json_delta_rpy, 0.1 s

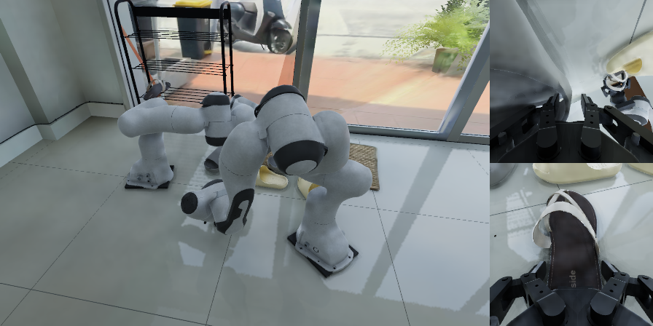R -67 -42 16, 64 -1 -77, -1 -100 1, 84. L 264 149 56, -91 -1 -42, -16 -92 36, 36. Camera -754 -495 894, 71 38 -59, 48 -88 0

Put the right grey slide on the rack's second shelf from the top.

{"right": {"grip": 1.00}, "left": {"grip": 0.00}}
